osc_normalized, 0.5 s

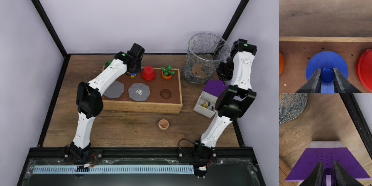R 367 -456 205, 12 -8 -99, -52 -85 0, 12. L 469 45 175, 55 -3 -83, -5 -100 0, 15. Camera -177 4 938, 53 0 -85, -1 -100 0

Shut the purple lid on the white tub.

[-0.148, 0.118, -0.029, -0.112, -0.204, -0.003, 0.78, 0.000, 0.001, -0.101, 0.000, 0.000, 0.000, 1.00]
